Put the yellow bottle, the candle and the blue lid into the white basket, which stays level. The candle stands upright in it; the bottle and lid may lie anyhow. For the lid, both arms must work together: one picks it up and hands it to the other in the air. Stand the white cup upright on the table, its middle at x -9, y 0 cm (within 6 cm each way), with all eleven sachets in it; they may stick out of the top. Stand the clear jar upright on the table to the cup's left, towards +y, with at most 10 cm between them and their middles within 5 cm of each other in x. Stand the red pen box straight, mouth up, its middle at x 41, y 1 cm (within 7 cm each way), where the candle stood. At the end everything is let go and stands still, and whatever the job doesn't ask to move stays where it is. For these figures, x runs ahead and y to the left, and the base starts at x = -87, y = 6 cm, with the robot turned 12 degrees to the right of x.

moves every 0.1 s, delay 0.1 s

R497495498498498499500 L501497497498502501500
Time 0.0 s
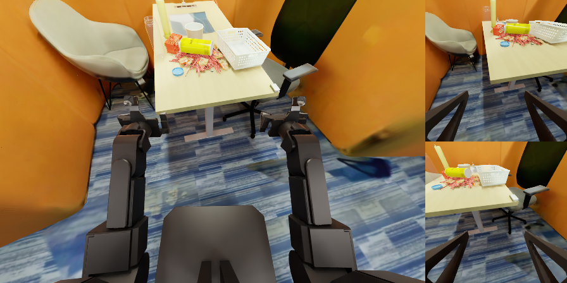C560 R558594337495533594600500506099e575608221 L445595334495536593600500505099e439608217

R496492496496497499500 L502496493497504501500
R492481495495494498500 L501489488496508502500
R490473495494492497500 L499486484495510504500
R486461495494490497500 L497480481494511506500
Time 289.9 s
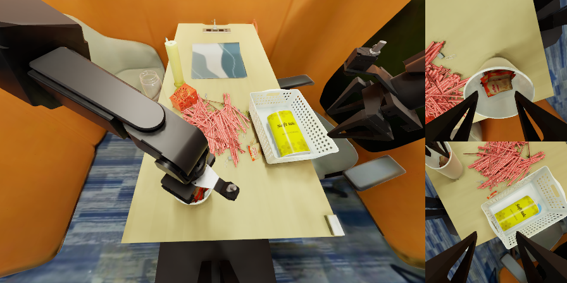C560 R562562297466593515540500592069e641508244 L486594273499600500451499413065e423512307

L500480506
L500468504
L505474508503498499500
L508488505502496497500
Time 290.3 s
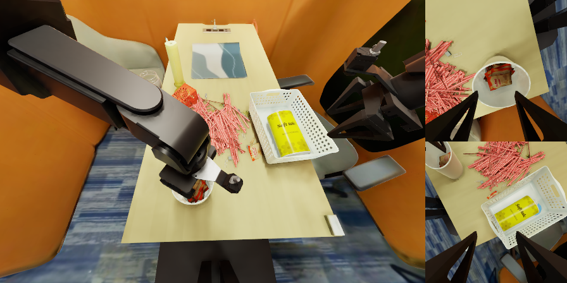C560 R562562297466593515540500592069e641508244 L487586276500600500454500411065e421508306

L512497505499493496500
L518498507498491495500e506498502
L525501514498486493500e508504504
L529501517499484493500
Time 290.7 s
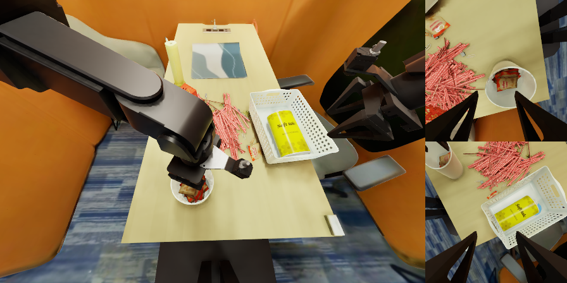C560 R562562297466593515540500592069e641508244 L492585279507600500465503406065e421507306

L533502516498484492500
L535504513497486491500
L535505514497485491500
L534506515497484491500
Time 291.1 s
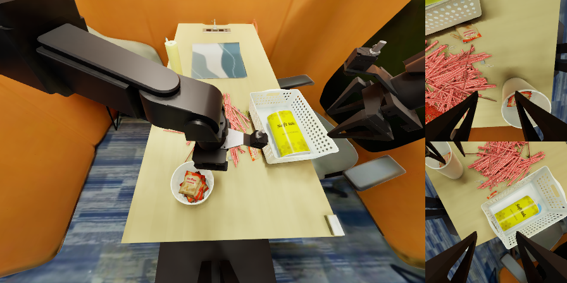C560 R562562297466593515540500592069e641508244 L505587289522598503494505400065e424514307

L535507514498485491500e516529506
L535507514498485492500e517532506
L535509511498487492500
L531509510499490492500
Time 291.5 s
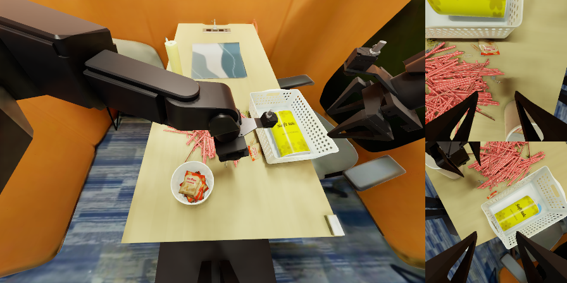C560 R562562297466593515540500592069e641508244 L516590296532594508519501402065e427525309

L525508507499492494500
L520507504499494496500
L519505502499496496500
L516504500500497497500
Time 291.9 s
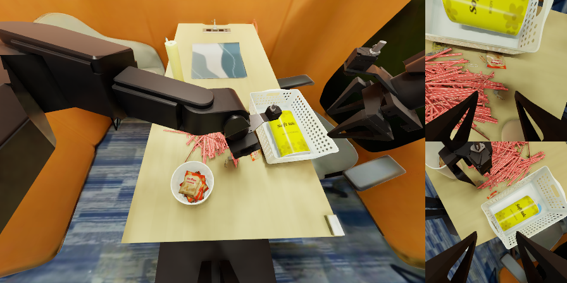C560 R562562297466593515540500592069e641508244 L522593300537592511529499404065e431531310

L513504500500497498500
L512502497
L512502497500500498500
L512502498500499498500
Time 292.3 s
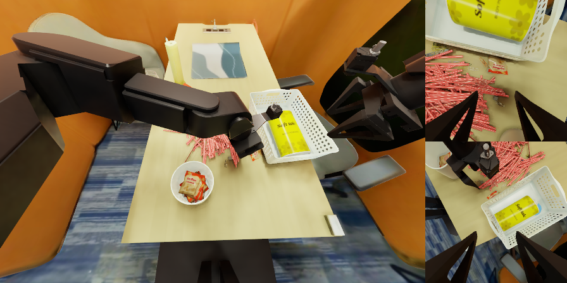C560 R562562297466593515540500592069e641508244 L525595302539591513535498406065e433534310

L512504497499499498500
L512503497
L510501497
L508499496
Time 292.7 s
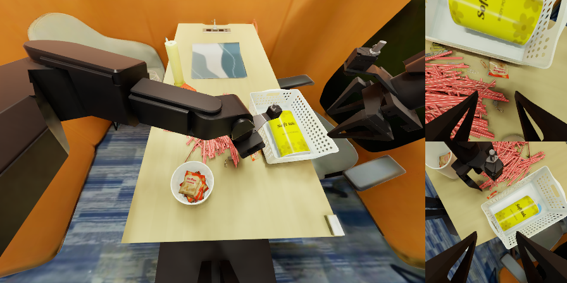C560 R562562297466593515540500592069e641508244 L526597303540591513537497407065e434536310

L508498494
L508498494
L508498494
L507498494
L505498496
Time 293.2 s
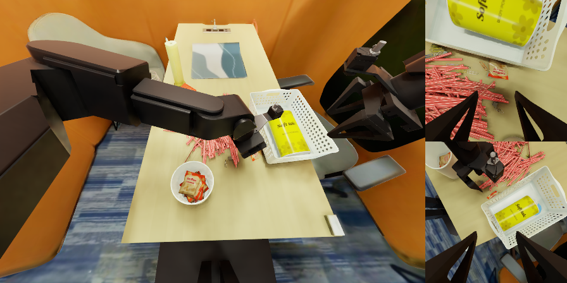C560 R562562297466593515540500592069e641508244 L528597302540591513536497407065e435536310

L502499498
L501499498
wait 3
L504505500503500497506
L507511500506500495506
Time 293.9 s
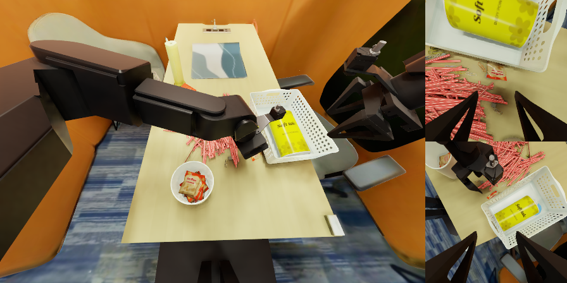C560 R562562297466593515540500592069e641508244 L529596304543589516536499407067e436538310

L505519495504501496500
L505520494504502497500
L504517498
L504516501
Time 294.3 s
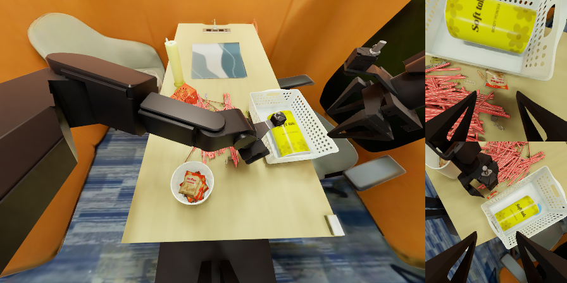C560 R562562297466593515540500592069e641508244 L532602302549585521534503406070e438542309

L505515505
L505515506
L504516504
L503516504
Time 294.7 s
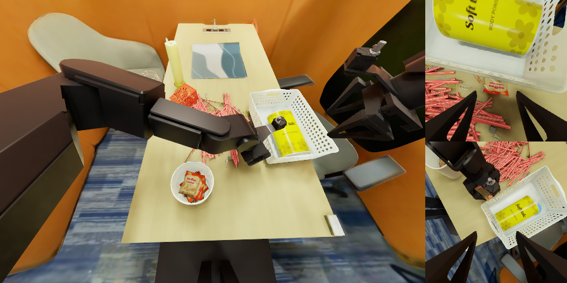C560 R562562297466593515540500592069e641508244 L535605303549585521534503406070e440544309

L503515504
L504513504
L501509503e502508498
L501509502e501508498
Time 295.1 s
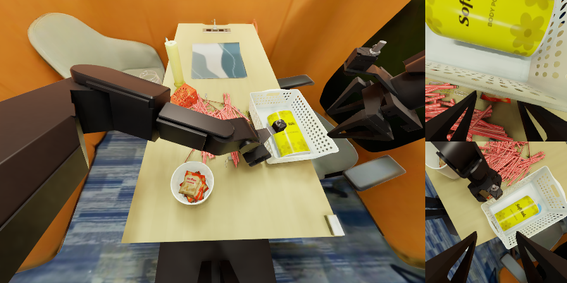C560 R562562297466593515540500592069e641508244 L537609304549585521534504406070e442547309

L501510502
L501506505
L502506504
L502507503
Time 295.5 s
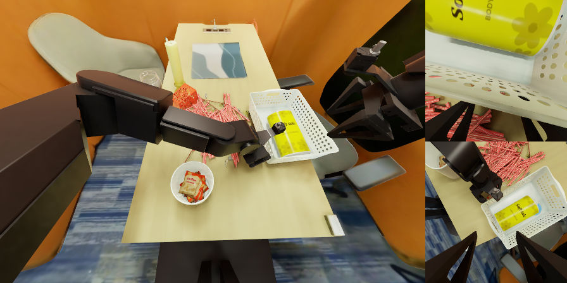C560 R562562297466593515540500592069e641508244 L538612305548585521534503406070e443549308

L502508502
L501507502
L500505502
L499504501
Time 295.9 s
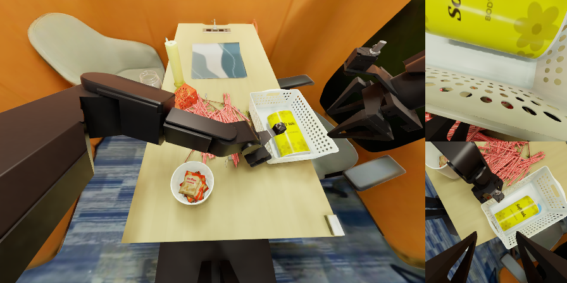C560 R562562297466593515540500592069e641508244 L539613305548585521535503406070e444550308

L499503501
L499503501
L498503501
L498503501
L498503501
L498503501
L498503501
L498503501
L498503501
L498503501
L498503501
L499501501
L500499500
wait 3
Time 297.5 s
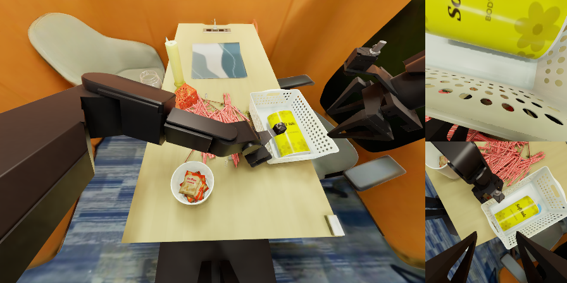C560 R562562297466593515540500592069e641508244 L539613305548585521535503406070e444550308

L500500500
L500500500500500500495
L500500500500500500495
L500500500500500500495
L499500501500500500495
L499500502500500500495
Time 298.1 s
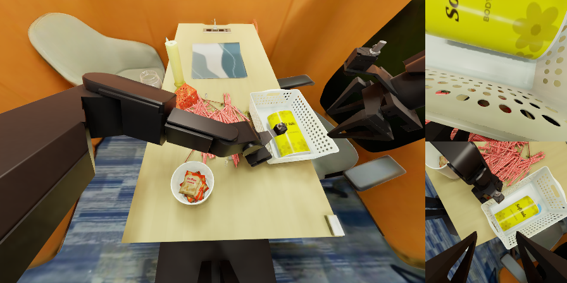C560 R562562297466593515540500592069e641508244 L539613305548585521534503406063e445550308

L499500502500499500495
L498500502500499500495
L499499502500500500495
L499500501500500500495
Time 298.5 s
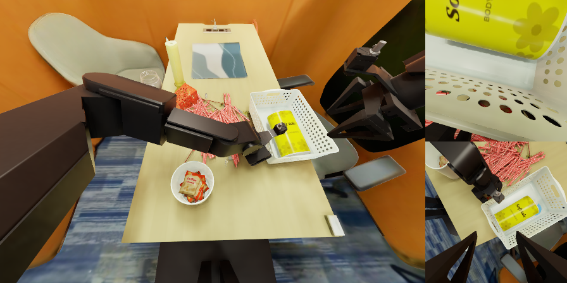C560 R562562297466593515540500592069e641508244 L539613305548585521535503406059e445550308

L499500501500499500507
hold
hold
hold
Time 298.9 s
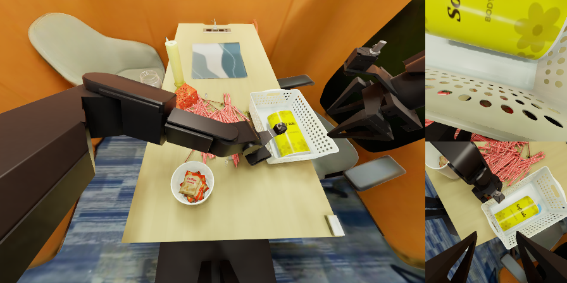C560 R562562297466593515540500592069e641508244 L539613305548585521535503406059e445550308

hold
L500499498
L500499497
L500499491
L500498485
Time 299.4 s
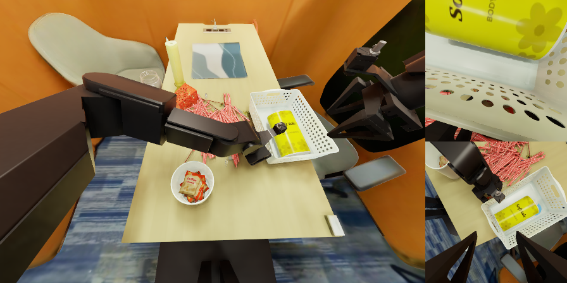C560 R562562297466593515540500592069e641508244 L539613306548585522537504407059e445550308

L498499478
L497499473499503499500
L495498474499504499500
L492497476499503499500
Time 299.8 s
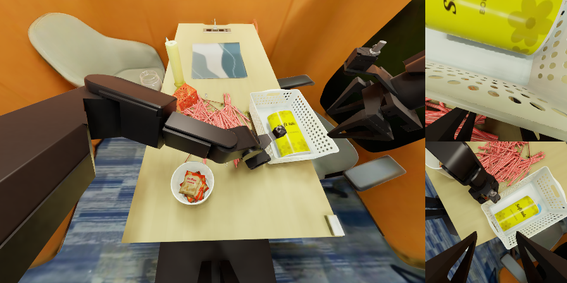C560 R562562297466593515540500592069e641508244 L538613300548585522536504407059e445551308

L492491482
L490486485
L490478490
L490472493
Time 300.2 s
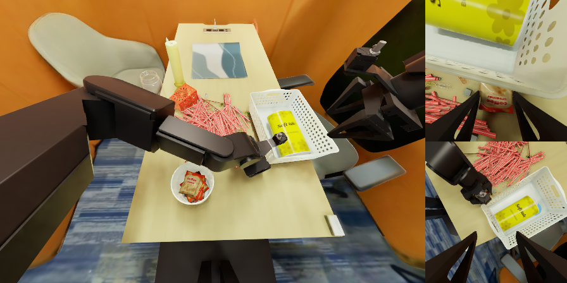C560 R562562297466593515540500592069e641508244 L535611295547586521536503407059e444551308

L490466497
L490465498e484486502
L493476497e488493500
L498487498
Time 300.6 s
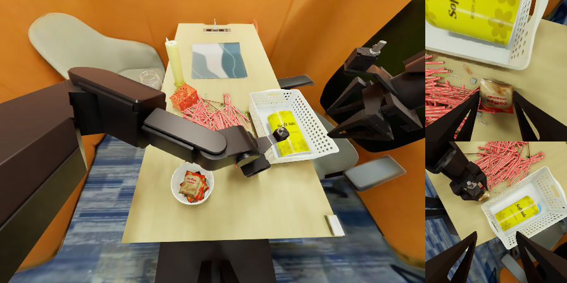C560 R562562297466593515540500592069e641508244 L532602293547586520535503406059e441547309

L499493500
L499494500
L499494500
L499494500
L498495501
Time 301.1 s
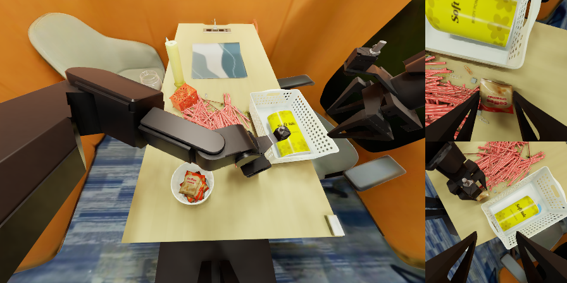C560 R562562297466593515540500592069e641508244 L532601292548585520535502406059e440547308

L499496502
L500497502
L500498501
hold
